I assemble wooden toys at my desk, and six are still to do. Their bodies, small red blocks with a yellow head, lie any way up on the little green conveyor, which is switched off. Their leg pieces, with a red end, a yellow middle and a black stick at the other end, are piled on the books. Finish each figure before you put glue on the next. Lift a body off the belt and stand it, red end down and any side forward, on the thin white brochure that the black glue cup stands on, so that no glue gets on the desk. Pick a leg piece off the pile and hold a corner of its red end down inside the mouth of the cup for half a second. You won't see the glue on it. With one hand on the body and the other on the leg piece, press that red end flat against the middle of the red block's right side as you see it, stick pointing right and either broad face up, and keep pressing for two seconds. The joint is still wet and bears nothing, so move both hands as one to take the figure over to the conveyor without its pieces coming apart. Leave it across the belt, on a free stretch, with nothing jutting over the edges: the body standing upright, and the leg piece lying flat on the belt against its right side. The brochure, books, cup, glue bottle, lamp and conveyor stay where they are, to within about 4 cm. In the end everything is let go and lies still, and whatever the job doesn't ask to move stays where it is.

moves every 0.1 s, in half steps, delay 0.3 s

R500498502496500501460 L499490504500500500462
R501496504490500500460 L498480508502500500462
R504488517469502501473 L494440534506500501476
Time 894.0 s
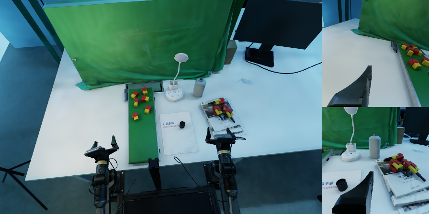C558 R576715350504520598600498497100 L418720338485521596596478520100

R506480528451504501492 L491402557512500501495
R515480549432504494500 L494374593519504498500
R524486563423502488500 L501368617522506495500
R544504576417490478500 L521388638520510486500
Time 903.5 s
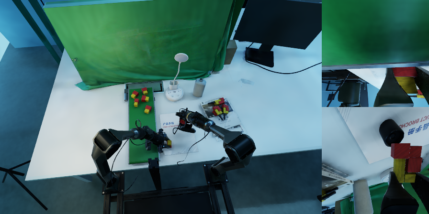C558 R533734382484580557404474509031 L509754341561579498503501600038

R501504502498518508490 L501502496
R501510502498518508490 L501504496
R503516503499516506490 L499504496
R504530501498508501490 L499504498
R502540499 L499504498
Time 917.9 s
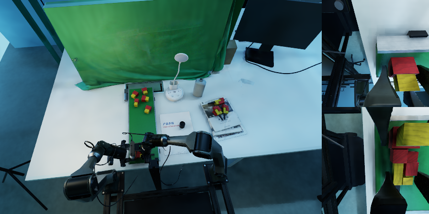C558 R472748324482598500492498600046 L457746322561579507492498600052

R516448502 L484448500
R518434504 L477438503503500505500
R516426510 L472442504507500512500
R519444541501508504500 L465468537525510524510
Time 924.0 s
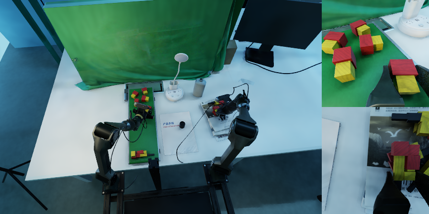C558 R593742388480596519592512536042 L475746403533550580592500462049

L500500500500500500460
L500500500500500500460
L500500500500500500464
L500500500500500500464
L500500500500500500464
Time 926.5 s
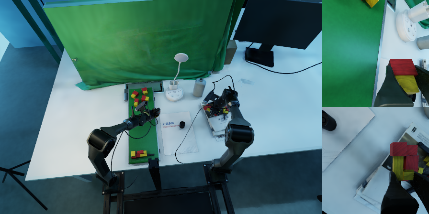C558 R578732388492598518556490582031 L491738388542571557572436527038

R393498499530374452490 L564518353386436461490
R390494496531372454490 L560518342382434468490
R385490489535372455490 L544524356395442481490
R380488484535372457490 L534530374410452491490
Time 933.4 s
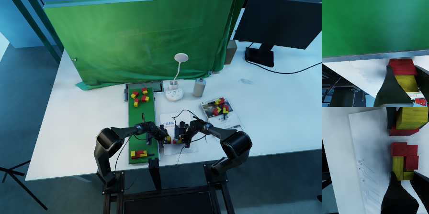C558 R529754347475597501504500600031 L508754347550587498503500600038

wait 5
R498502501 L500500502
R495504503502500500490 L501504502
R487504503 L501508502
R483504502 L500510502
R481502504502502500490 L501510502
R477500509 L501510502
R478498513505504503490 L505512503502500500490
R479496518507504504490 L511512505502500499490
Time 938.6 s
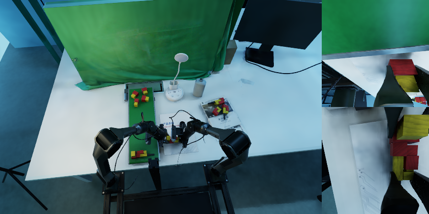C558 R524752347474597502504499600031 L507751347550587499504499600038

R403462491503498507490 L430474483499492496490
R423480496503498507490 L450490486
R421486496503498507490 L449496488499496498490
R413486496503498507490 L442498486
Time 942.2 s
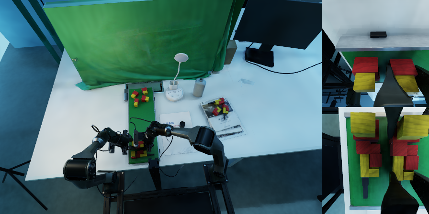C558 R473747339474597499491499600031 L456746337550587505492499600038

R498502501 L502502499
R498508500500500500490 L502504500500500500490
R498506500 L502504500
R498504501 L502504500
R500504500500500500516 L502502499500500500514
R500502500500500500516 L502502499498500500513
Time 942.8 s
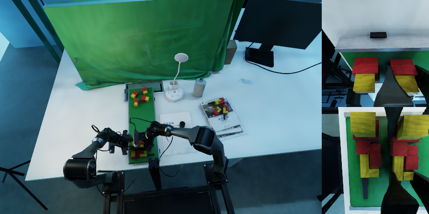C558 R473747339474597499492499600031 L456747337550587505492499600038

R500502500500500500514 L504502499499500498511
R506504499
R509506498
R509506498
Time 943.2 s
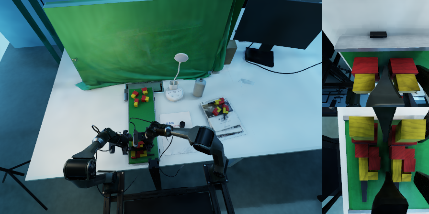C558 R472747339472596500492498600045 L456747337550586505492499600049

R507504497
R507502497 L498500500
R506502499
R508478500 L490474500
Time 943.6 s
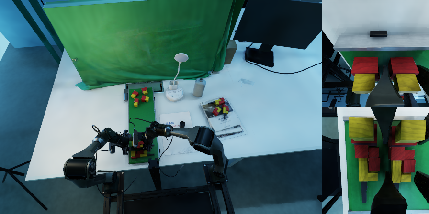C558 R472747339472596500492498600046 L456747337551586504492500600049

R510452500 L484448498
R514418501 L481434504503500503500
R518388502 L479434509507500504500
R518404512501506502500 L477464544526514512500
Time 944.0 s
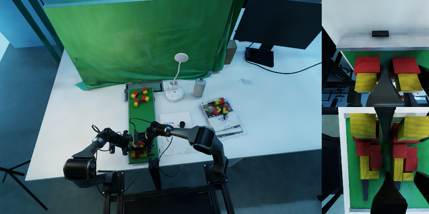C558 R473747338474597499491499600046 L456746336551586503493501600049

R516432520501510502500 L476490576543526518500
R522454563503534505512 L472508629568546535509
R530460598503556505512 L469518667588562545509
R548454637502580509506 L470512688597572558505
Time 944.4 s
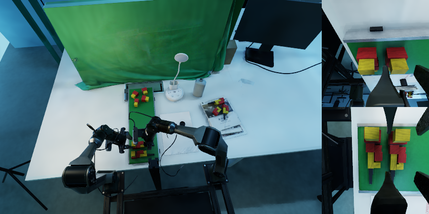C558 R474733338474596497491500600046 L453738338549587505497496600049

R564450655502592509500 L473502693600578565500
R582452659502600511500 L484488689598578573500
R593454656502602511500 L491478687597578576500
R607458647502602511500 L505466678596576582500
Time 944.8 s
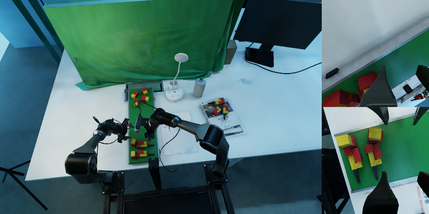C558 R479728353472596506522501598057 L449743361534590528536460585058

R615460640502602511500 L513456672593574586500
R628464629501602513500 L525444656590568587500
R635466623501602513500 L534436642586564586500
R649472609501602513500 L530440606570544570500
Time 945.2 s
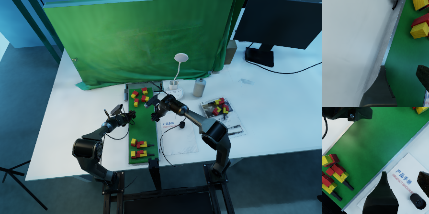C558 R494722378476595520571503570057 L448744388518579558582456535058

R655474600502602511500 L525446578552528549500
R663482584502602511500 L514456546533514526500
R667486575502602511500 L508464529522506511500
R673494559502602509500 L504468519514500501500
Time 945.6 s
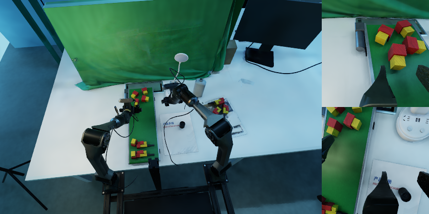C558 R515718397485594531597508521057 L452740407513559580599491491058

R678496548504602509500 L504470517513500499500
R682502531504602507500 L505472515511500498500
R685506519503602507500 L503472515511500498500
R683512500503602507500 L503476513511500498500
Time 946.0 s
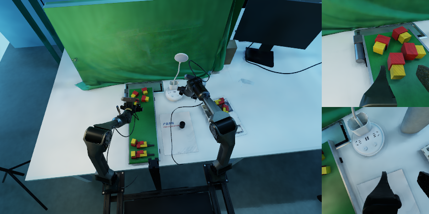C558 R542717409499594535592514465057 L453738410512554583599500486058

R680516487501600504500 L502484509507500497500
R647542479496584501500 L501490504
R615564476488568499500 L500494500
R568556481488540499500
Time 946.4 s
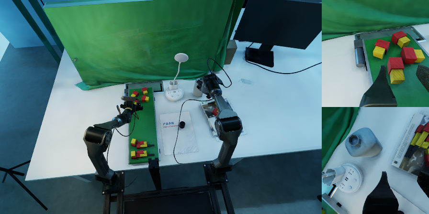C558 R571717412515593533558519421057 L453736411512551585599501486058

R536538488490520498500
R518514492495508497500
R512504495
R511502496
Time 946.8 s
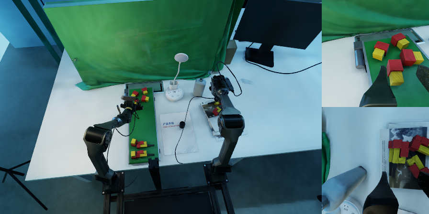C558 R587725410524595522527515405057 L454735412512550586599500486058

R511502496
R511500496
R509500498
R507500497
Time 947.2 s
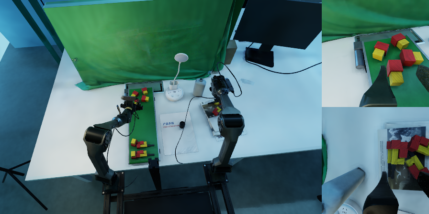C558 R588726410524595520526514404057 L454735412513550586599500486058

R504500499
hold
hold
hold
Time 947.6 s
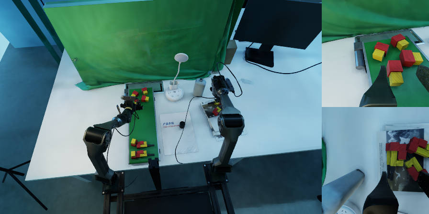C558 R589726409525595520525514404057 L454735412513550586599500486058

hold
R497484497504498501500
R495466497506498501500
R467446498510482500500
R441430505515466499500
R391444511511436498500
R348468515504414499500
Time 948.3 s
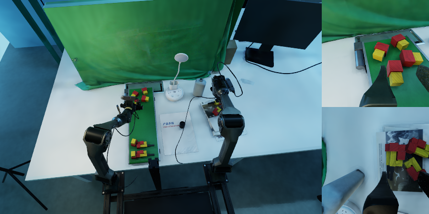C558 R589724409526594521526514404057 L453735412513550586599500486058

R322490507499400498500
R311498500499394498500
R312500486501392496500
R313502474501392496500
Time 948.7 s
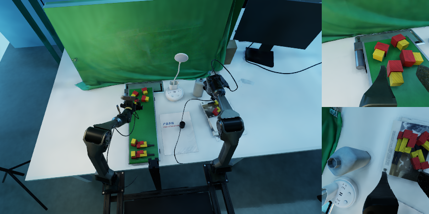C558 R573718409519594529555514418057 L453735412512550586599500486058

R317506457503392497500
R320506445503392497500
R327510430505394497500
R332508421505394497500
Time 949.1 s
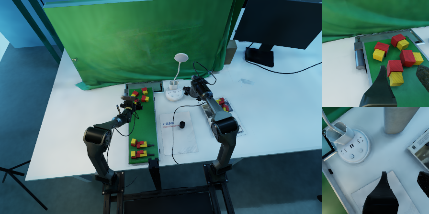C558 R541720406501595532595510469057 L453735412512550586599500486058

R339512406507394497500
R344512397507394497500
R355518385506396499500
R363516377506396499500
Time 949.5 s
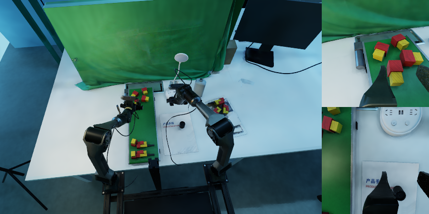C558 R518723395488595528598506520057 L453735412512550586599500486058

R375522368508396502500
R383524359508396502500
R396528350507398504500
R405528346505398503500
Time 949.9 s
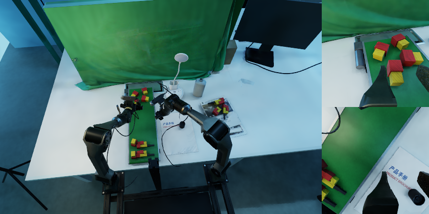C558 R496727376478596518570503571057 L453735412513550586599500486058

R425528359505412505500
R441526375503424505500
R462518419503450505500
R474508455501472504500
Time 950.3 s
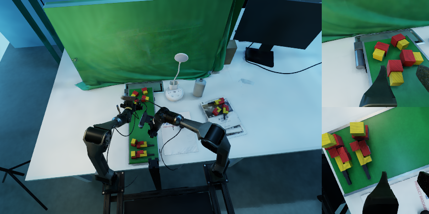C558 R481733352472596505521501598057 L453735412513550586599500486058

R482500481501488506500
R486498490501496506500
R487496493499498506500
R487496493499498506500
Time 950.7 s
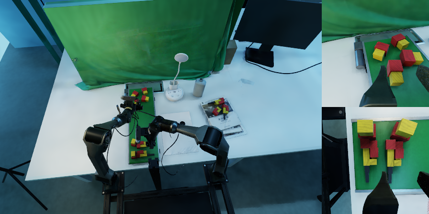C558 R477736340472596498493500600057 L453735412513550586599500486058

R487496493499498506500
R487496493499500506500
R491496496
R493498496
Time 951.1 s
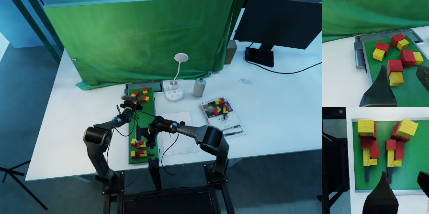C558 R476736340472596498492500600057 L453735412513550586599500486058

R497500497
hold
hold
hold
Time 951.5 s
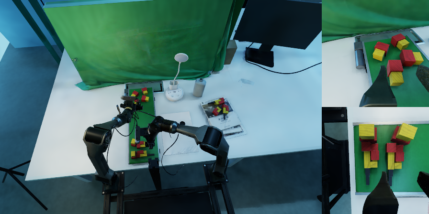C558 R475736339470595497492500600057 L453735412513550586599500486058

hold
R500500500502496500491 L500486492
R498500500502494499491 L498470483
R496518499502494499495 L496456474
R494534501 L497448469
R489554502 L501466478
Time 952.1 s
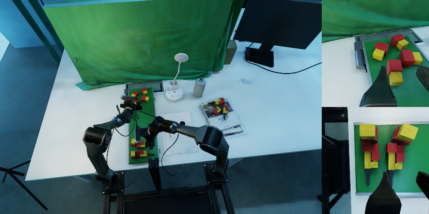C558 R475736339470595497492500600051 L453734411513550586599500486058

R489568502 L505484487
R490560500 L506500493
R492546500 L507502496
R494524501 L507502497
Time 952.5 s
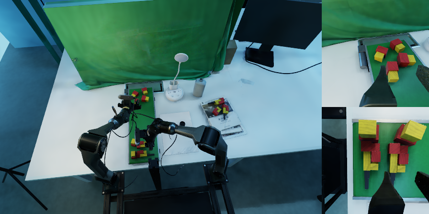C558 R474742339470595497489499599049 L452726407512549586599500486058

R496510501 L506500499
L504500499
hold
R500502500498502500493
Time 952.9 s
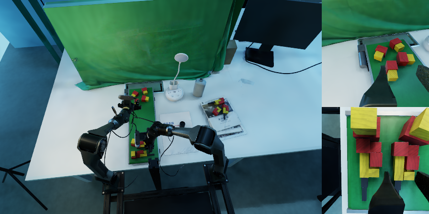C558 R473749339470595497489499599049 L452726407512550586599500486058

R500502500498500500493
L502494490492494484500
L505490481483490469500
R501498502500502500460 L510490451461480439500
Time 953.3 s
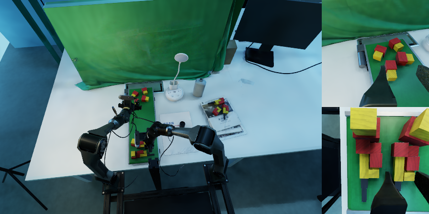C558 R473749339470595497489500599044 L453726407513550586599500486058

R501498502500502500460 L512492431444470417500
R501498502500502500469 L514496405426458404505
R500498502500500500469 L512502388413452405505
R500498500500500500470 L507512366404446420500
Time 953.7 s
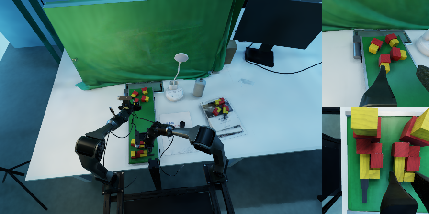C558 R473749338470595497489500599032 L455726401519558579597479493058

L506518353398444428500
R503472503502500500490 L499520339391438441500
R506444508504498499490 L495522328386438452500
R532434536515490495490 L492522325389440467500
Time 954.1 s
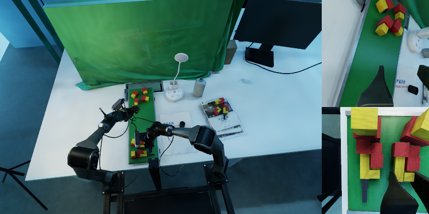C558 R473749338470595497489500599032 L457726382535577554572441537062

R556432569528482494490 L489518331392444479500
R593454602542470487490 L489512374420458489500
R615472622552462481490 L492508414444472495500
R636484621554454472490 L492506457471486499500
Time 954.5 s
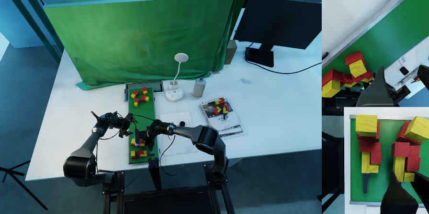C558 R475743340471596499487497599032 L457728355545588517537464586062

R642486620556452470490 L492506482485492501500
R646480611553448465490 L492506490491496502500
R648478603552446461490 L493506494493496503500
R653474590550442454490 L493506494496498501500
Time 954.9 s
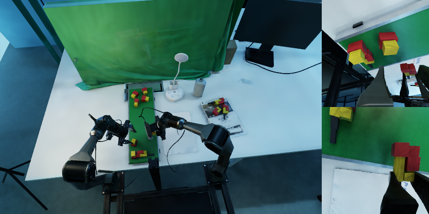C558 R493738358479596517466476591032 L457728342548588499523489597062

R656474580547442448490 L493504494
R634476560538448452490 L495504495
R609480544529456457490 L497502497
R564486525519472474490
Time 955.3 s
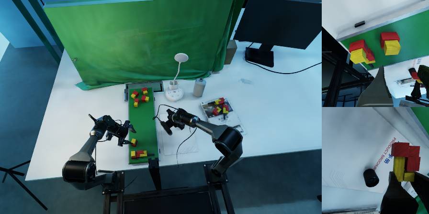C558 R518735374491592538436466569032 L456729342548588498522490597062

R532490514511484486490
R511492507507492496490
R505492505504496499490
R503494505
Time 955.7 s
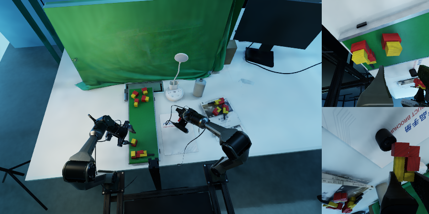C558 R535733380500587549417473548032 L456729342547588497521491597062

R503494505
R501496502
R501496502
hold
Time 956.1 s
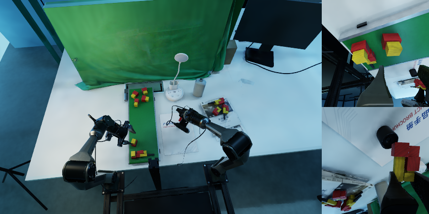C558 R535733381500587550416473547032 L456729341547588497522492597062

hold
hold
hold
L489514502496500501492
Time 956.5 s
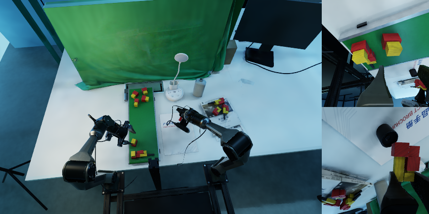C558 R535732381500586551415473546032 L456729341547588497522492597062

L478528505493502503492
L481548504491504502500
L487560501492506500500
L500570500492504498500
L511574505495502497500
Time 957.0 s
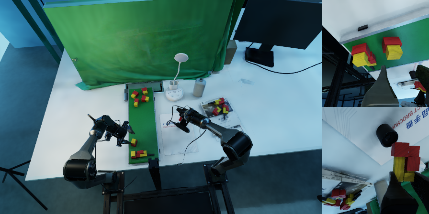C558 R535732381500586551415473546032 L454731342547588495521494598055

L517566506497502497500
L517556506
L513534507
L508518508
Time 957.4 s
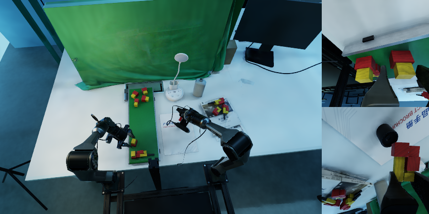C558 R535732381500586551415473546032 L453742340547587488524501597055

L506508508
L507506506
L505506505500500498493
L503504505500500498493
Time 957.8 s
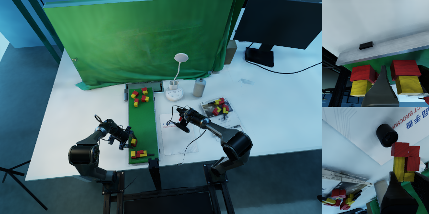C558 R535732381500586551415473546032 L455747340548587487525501597055

L501502502
hold
hold
hold
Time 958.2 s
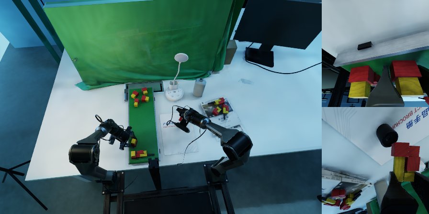C558 R535732381500586551415473546032 L455748341548587487525501597049

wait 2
L500500500500500500460
L500500500500500500460
L500500500500500500463
L500500500498500500463
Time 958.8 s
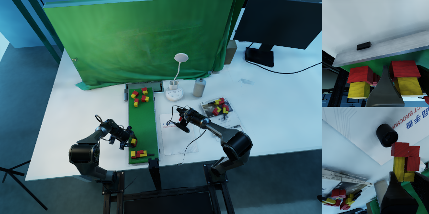C558 R535732381500586551415473546032 L455748341548587487525500597043

L500500500500500500463
hold
hold
hold
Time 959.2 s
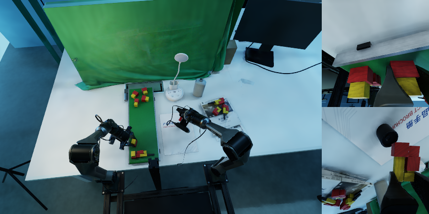C558 R535732381500586551415473546032 L455748341548587487525500597038

L500498500
L503472503
L507448506500498502490
L540442524499494504490
L573448540501490506490
L617474546503484505490
L643498548503480505490
L661512540504476501490
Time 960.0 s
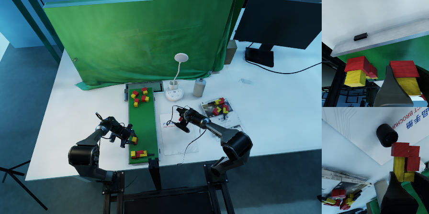C558 R535732381500586551415473546032 L459742343548587488523501597038

L672512530505476497490
L668512509504476493490
L664510494502478490490
L624526490500482490490
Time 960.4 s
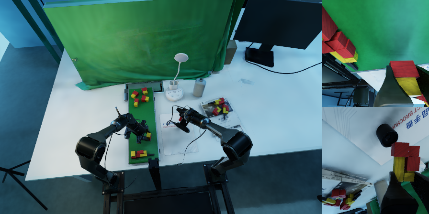C558 R535732381500586551415473546032 L481743349546589491516502599038

L588542494502486492490
L547540501501492494490
L526530504503496495490
L512520503
